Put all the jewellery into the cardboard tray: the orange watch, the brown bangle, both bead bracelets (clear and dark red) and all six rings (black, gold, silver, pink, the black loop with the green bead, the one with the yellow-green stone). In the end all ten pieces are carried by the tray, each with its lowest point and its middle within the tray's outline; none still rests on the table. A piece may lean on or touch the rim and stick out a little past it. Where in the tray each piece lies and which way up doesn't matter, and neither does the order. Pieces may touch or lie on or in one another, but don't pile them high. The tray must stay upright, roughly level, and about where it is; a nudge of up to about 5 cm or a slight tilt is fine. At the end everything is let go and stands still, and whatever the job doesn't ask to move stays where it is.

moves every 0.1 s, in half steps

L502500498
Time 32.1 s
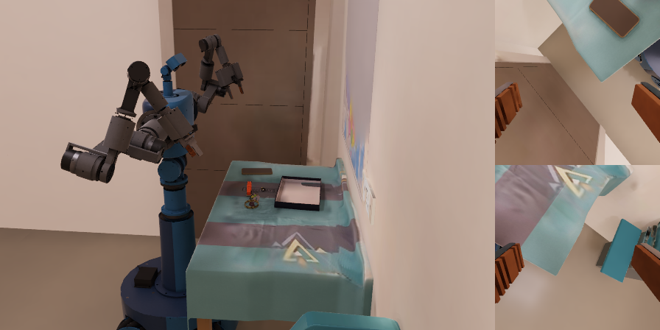C519 R464606581556582494540467415068 L490607824534594497430524432068

L511498489504502502500
L522496482506504503500
L533494470509506505500
L544496459511508505500
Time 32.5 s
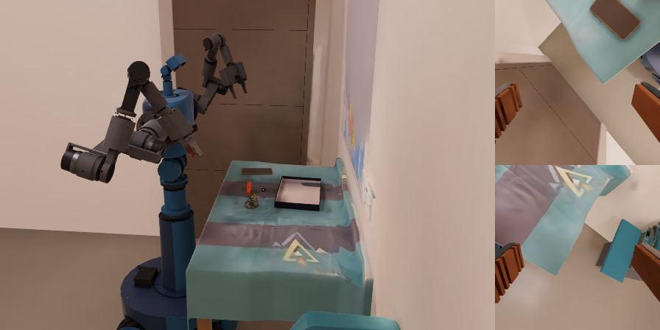C519 R464606582556582494540467415068 L496606820532595500428524435068

L555502448513510507500
L564512435513512509500
L570522422513516509500
L573536408513518511500
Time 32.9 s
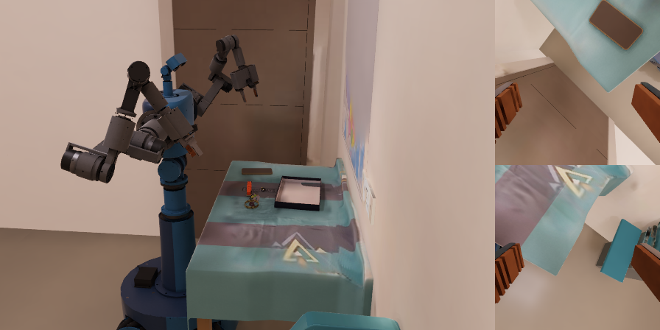C519 R464606581556582494540467415068 L510609806526596506422525443068

L572552394513520511500
L566570381513524511500
L557586368511528513500
L544602359509530513500
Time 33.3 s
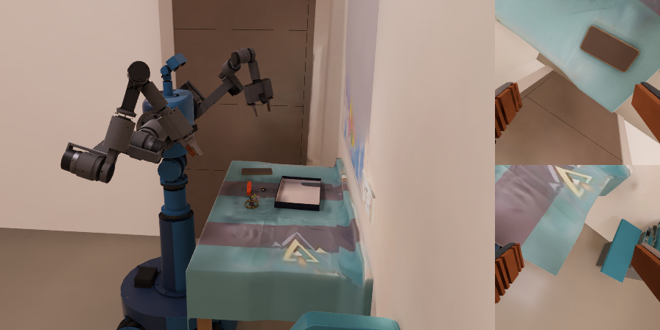C519 R464606581556582494540467414068 L524624781520598510412522459068

L527614350507532513500
L509622348503532514500
L488626348501532514500
L469624352499532514500
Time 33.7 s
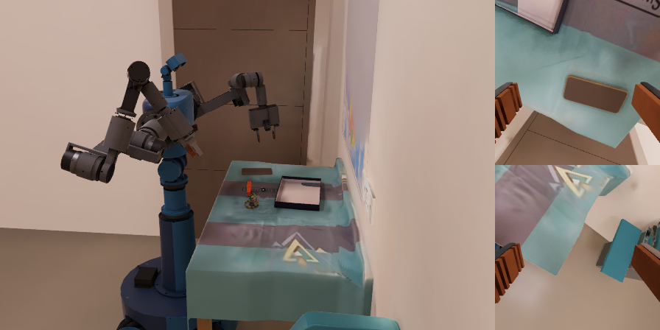C519 R464606581556582494540467414068 L525649750512599508403514479068

L451618358497530514500
L440608369495528513500
L432594384493526511500
L431578400493524511500
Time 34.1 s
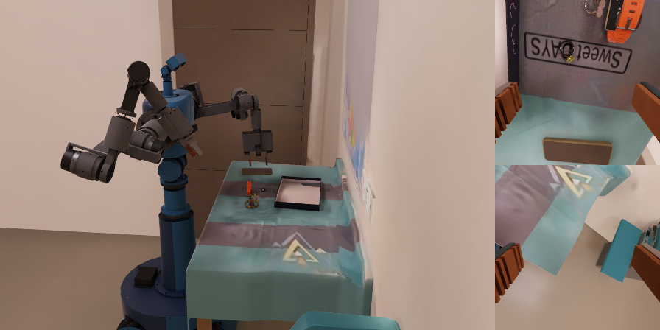C519 R464606581556582494540467414068 L514670725505600503400505497068

L440560420495518511500
L450544441497514506500
L466526465496510504500
L484510486
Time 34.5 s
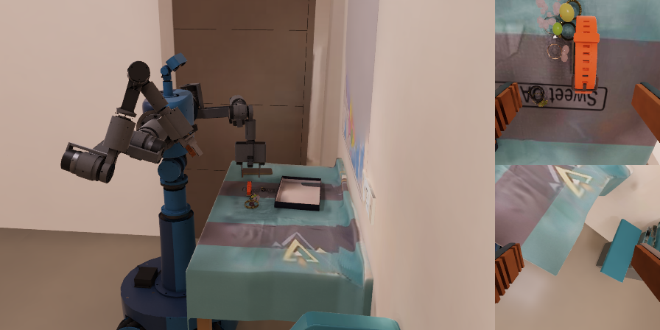C519 R464606581556582494540467414068 L507678715501600500400501505068

L493502493
L493500495
L494500497
L494500497
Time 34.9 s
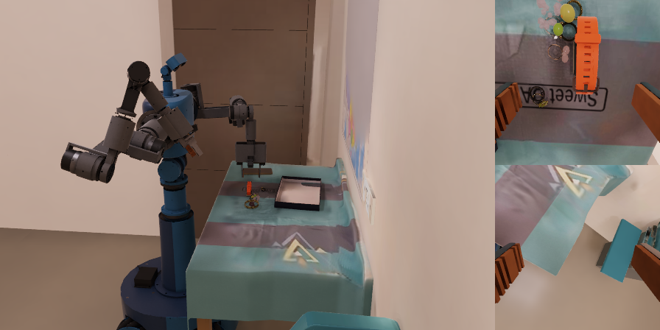C519 R464606581556582494540467414068 L507678715501600500400501505068

L494500497
L496500498
hold
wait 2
L500520498
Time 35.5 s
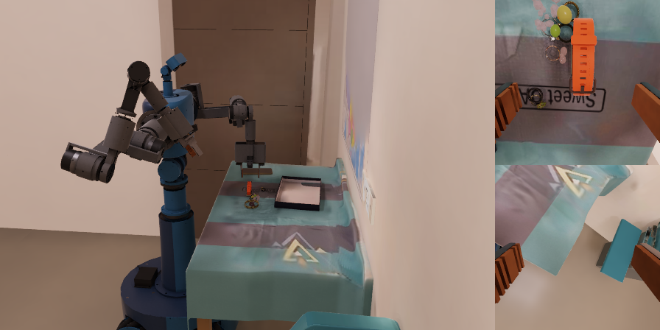C519 R464606581556582494540467414068 L506679715500600500400500505068

L497562494
L491592491
L489576491
L492534497
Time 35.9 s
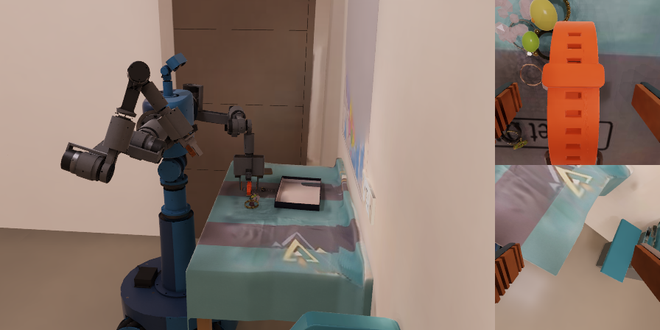C519 R464606581556582494540467414068 L505693713500600500400500506068

L498506500
hold
hold
hold
L500502500500498500468
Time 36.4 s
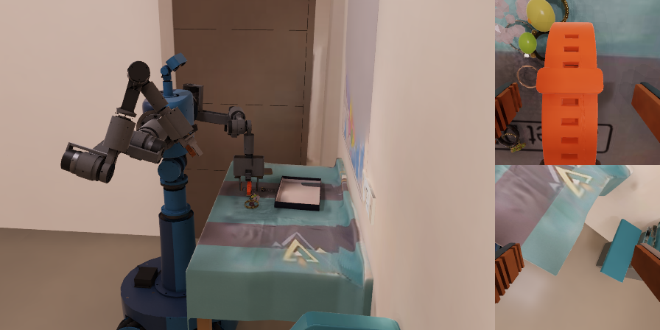C519 R464606581556582494540467414068 L504694713500600500400500506068

L500504500500498498468
L498506500500500498488
L498506500
hold
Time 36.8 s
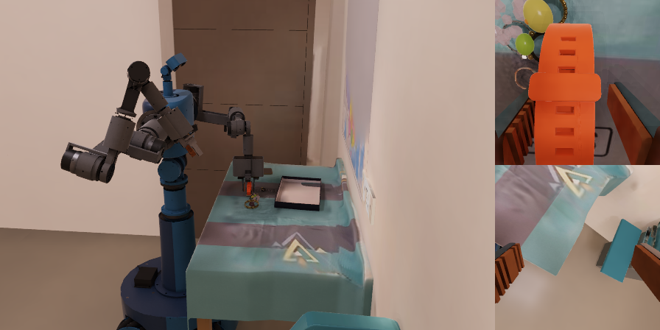C519 R464606581556582494540467414068 L504694713501600500400501506037

L500502500
L500504500
L500506500
L500506500
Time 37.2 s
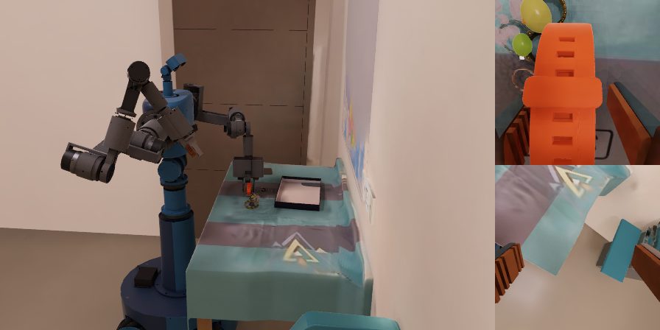C519 R464606581556582494540467414068 L504695713501600500400501506037

L500506500
L500504500
L500504500
L500506500
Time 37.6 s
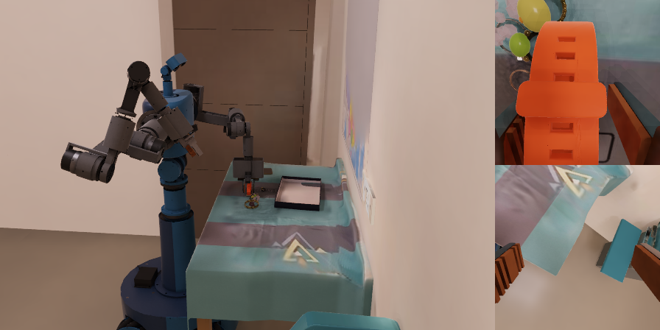C519 R464606581556582494540467414068 L504696713501600500400501505037

L500506500
L500504500
L500504500
L500506500
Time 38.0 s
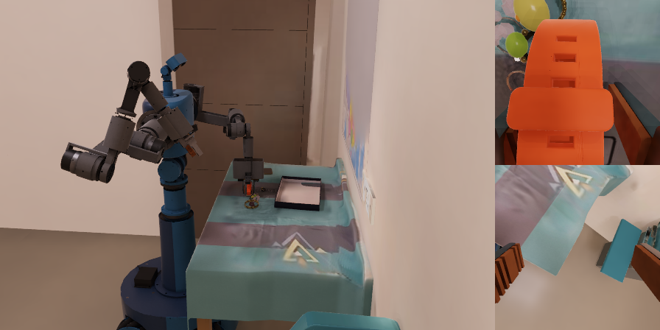C519 R464606581556582494540467414068 L504697713501600500400501505037

L500506500
hold
hold
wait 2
L500500500500500500495
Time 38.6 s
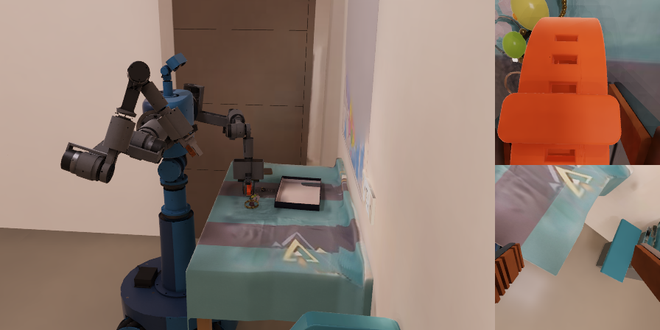C519 R464606581556582494540467414068 L504698713501600500400501505035

L500500500500500500495
L500500500500500500493
L500500500500500500493
L500500500500500500493
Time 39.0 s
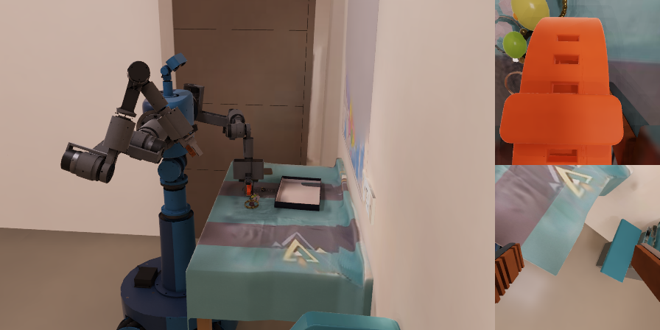C519 R464606581556582494540467414068 L505698713501600500400501505027

L500500500500500500493
L500500500500500500493
L500500500500500500494
L500500500500500500495
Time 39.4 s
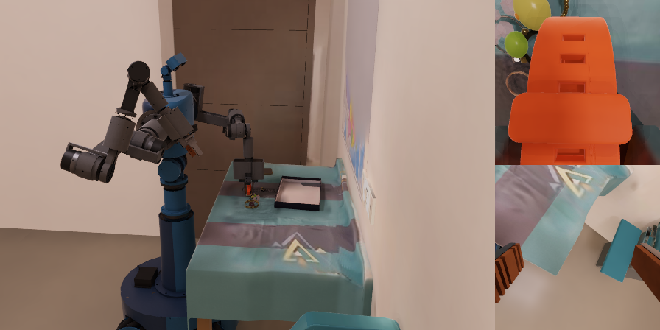C519 R464606581556582494540467414068 L505698713501600500400501505024

L500500500500500500495
L502476500500500500507
L504454502
L535444506495490494500
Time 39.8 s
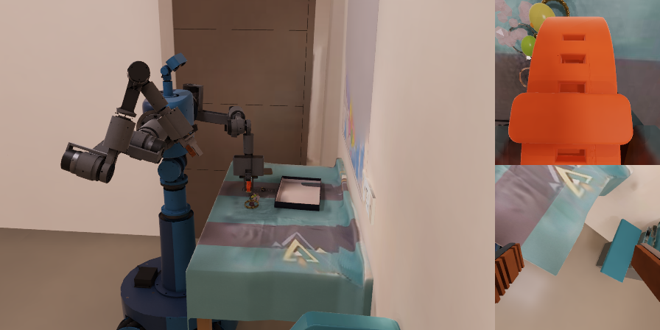C519 R464606581556582494540467414068 L506692713502600499400502504024

L564440514491484491500
L580438520491482489500
L584436519491480489500
L586436519489478487500
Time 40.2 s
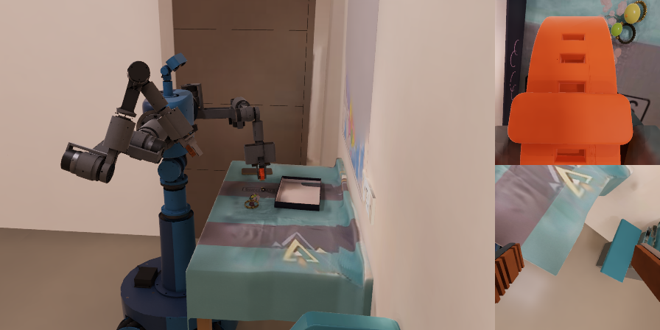C519 R464606581556582494540467414068 L522679717510599493401509490024

L586436519489480487500
L585436521489480489500
L584438519489480489500
L549464511493488493500
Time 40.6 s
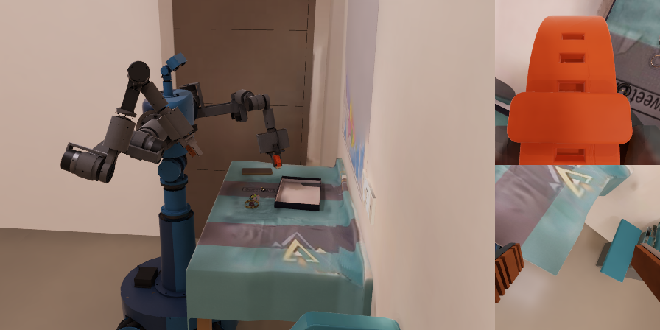C519 R464606581556582494540467414068 L539666721520597488404516476024

L512490503
hold
hold
hold
L510506497
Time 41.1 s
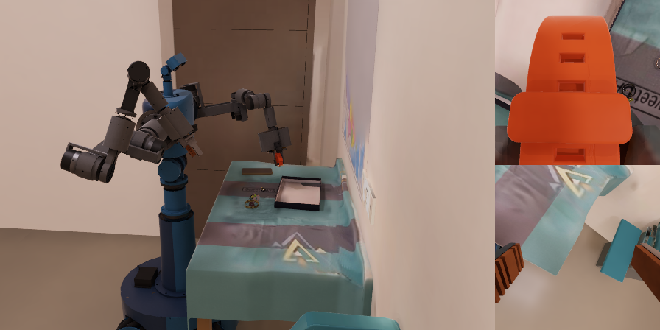C519 R464606581556582494540467414068 L540665721520597487405517475024

L541522492494494499500
L575544488485486495500
L600568496483482492500
L614584514487480489500
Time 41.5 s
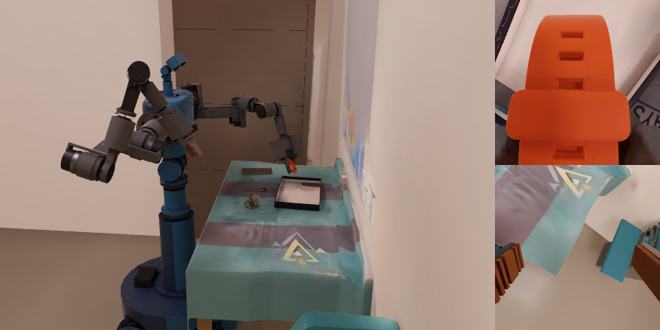C519 R464606581556582494540467414068 L558676721527594480409518463024

L608594533493480489500
L591594547497482490500
L567578545499488492500
L537550532499492494500
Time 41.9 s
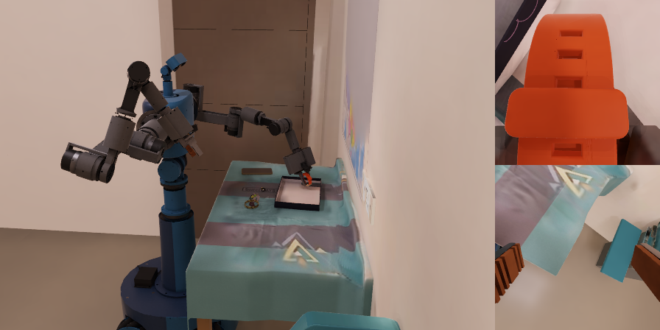C519 R464606581556582494540467414068 L575693730535592482415523453024

L513520513
L502504502
hold
hold
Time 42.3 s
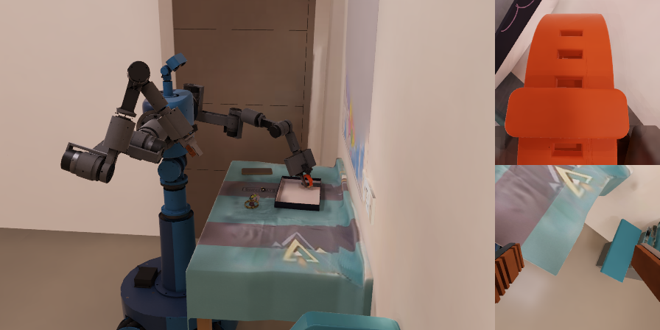C519 R464606581556582494540467414068 L576695731536592482415524452024

hold
hold
L500500500500500500522
L500500500500500500522
L500500500500500500507
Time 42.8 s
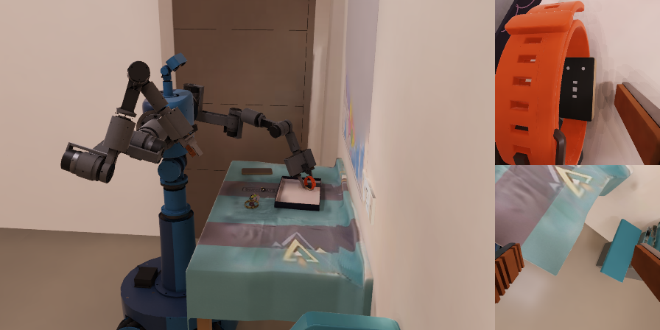C519 R464606581556582494540467414068 L576695730536592482415524452046

hold
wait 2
L500474500
L500450500
L500424500500502502500
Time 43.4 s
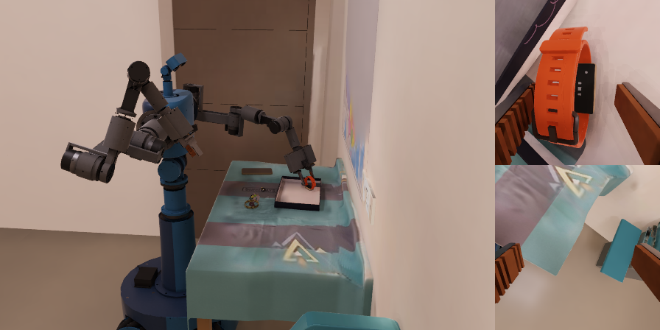C519 R464606581556582494540467414068 L575688730536592482415524453046

L496406498501502506500
L468412477499502506500
L437424456499504506500
L427432453499504508500
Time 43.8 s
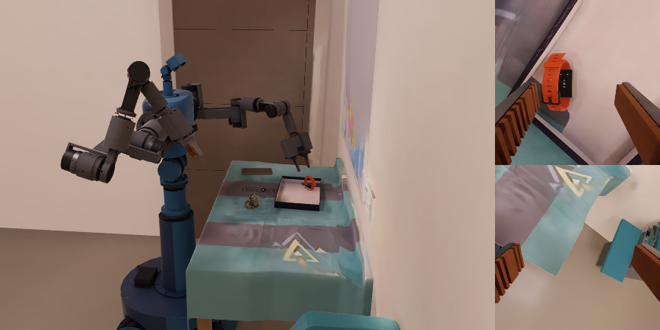C519 R464606581556582494540467414068 L568673725531593480413519454046

L427434453499502506500
L427436451499502506500
L427436451499504506500
L457462472
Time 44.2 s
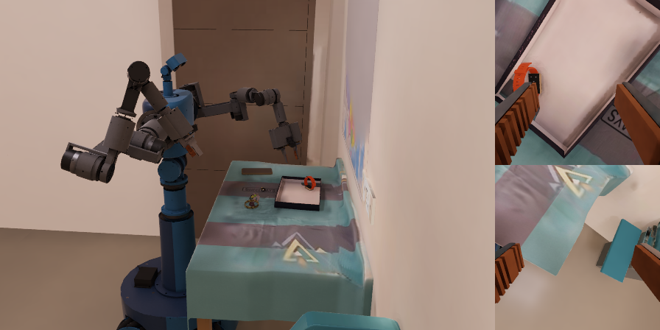C519 R464606581556582494540467414068 L552658714526594478412514455046

L489490493
hold
hold
L482522486502500502500
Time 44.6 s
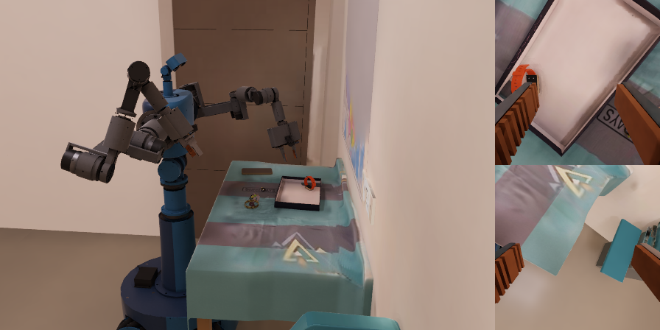C519 R464606581556582494540467414068 L551658714526594479412514455046

L438578448505500508500
L378632404505504512500
L325652377501508514500
L294634370495508515500
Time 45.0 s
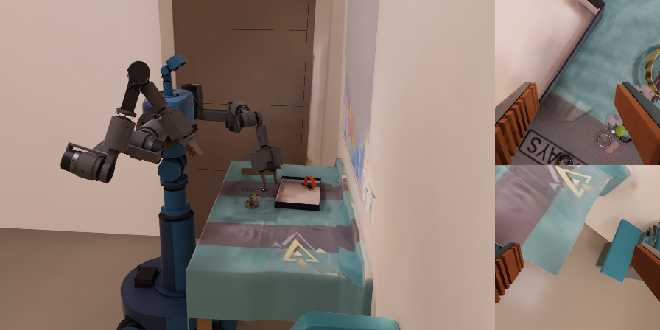C519 R464606581556582494540467414068 L524684694517596480410507457046

L305594387491508513500
L368550427493506509500
L447518471496502504500
L489502495
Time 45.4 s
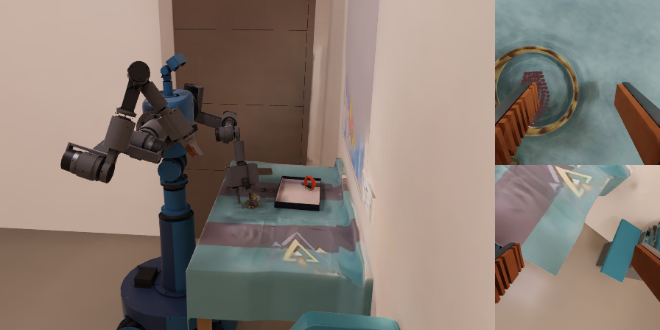C519 R464606581556582494540467414068 L501694681511596476409501460046

hold
hold
hold
L500502500500500502495
L498504500500502502495
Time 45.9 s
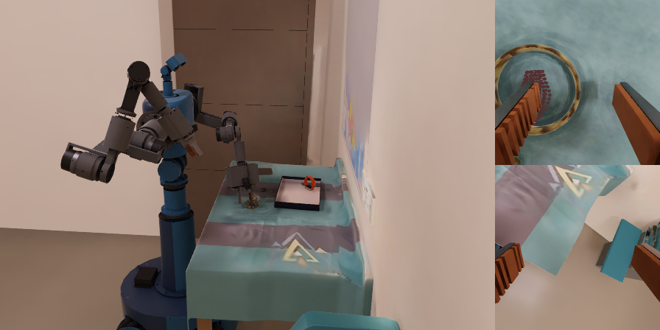C519 R464606581556582494540467414068 L501694681511596476409500460043

L498504500500502502493
L500506502500500502493
L500504502500500500493
L500504500500500500493
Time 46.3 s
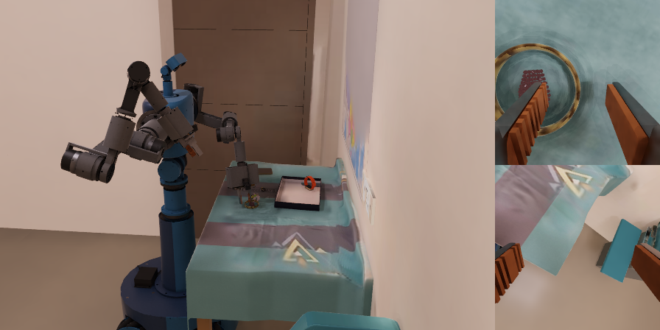C519 R464606581556582494540467414068 L501694681510597476408500460034

L500504500500500500493
L500504500500500500493
L500506500500500500493
L500506500500500502493
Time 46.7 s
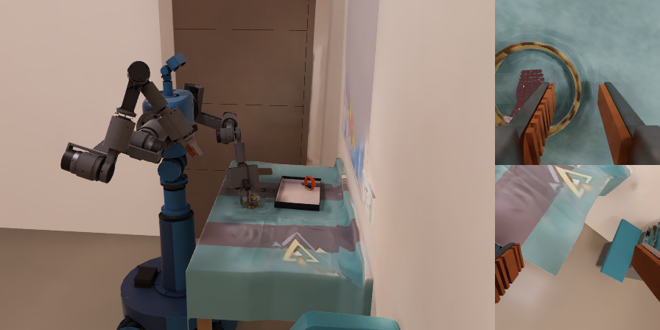C519 R464606581556582494540467414068 L501696681510597476408500460024

L500504500500500502493
L500504500500500500493
L500506500500500500495
L500506500
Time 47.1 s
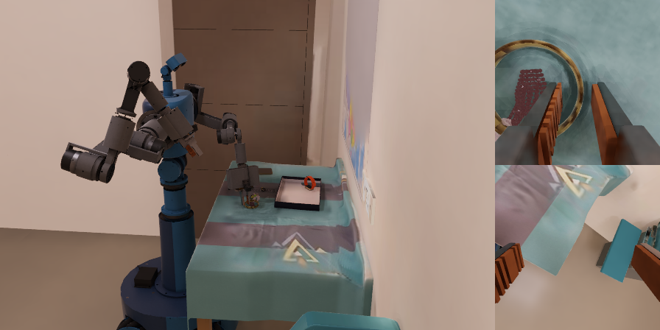C519 R464606581556582494540467414068 L501697681510597476408499460017

L500504498
L500504498
L500504500
L500504500
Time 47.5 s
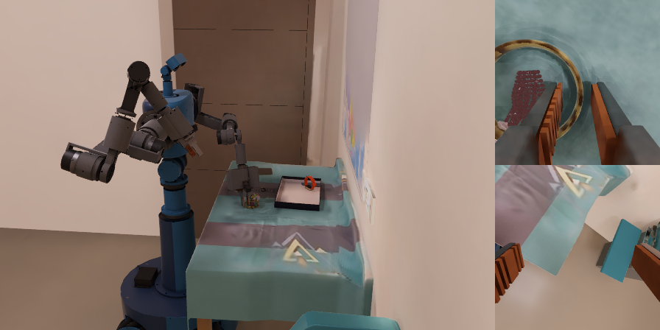C519 R464606581556582494540467414068 L501697681510597476408499460017

L500504500
hold
L500502500
L500502500
L500502500
L500504500
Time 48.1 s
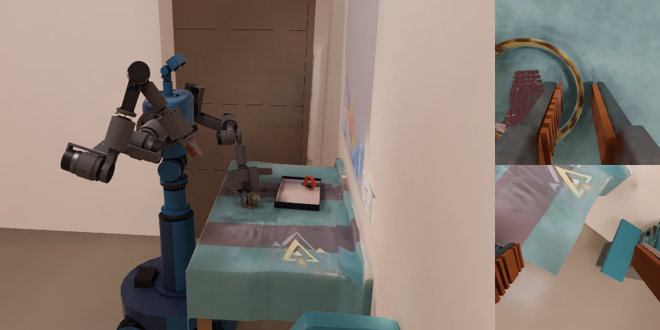C519 R464606581556582494540467414068 L501698681510597476408499460017

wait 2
L500502500
hold
L500504500
hold
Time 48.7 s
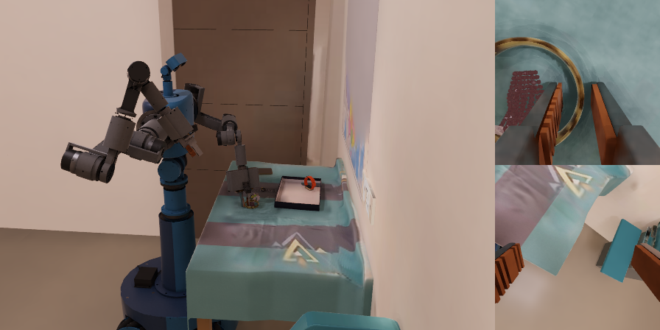C519 R464606581556582494540467414068 L501699681510597476408500460017

hold
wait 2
L500498500
L500496502
hold
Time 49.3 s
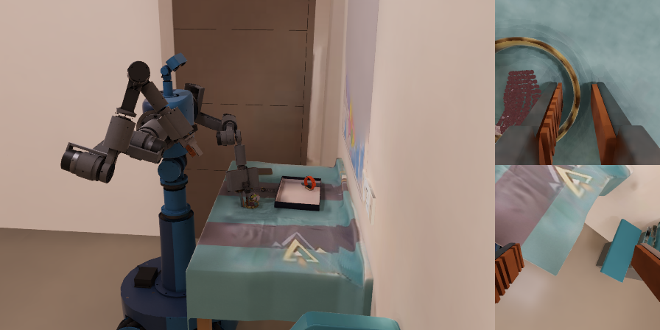C519 R464606581556582494540467414068 L501698681510597476408499460017

hold
hold
hold
L500500500500500500483
L500500500500500500483
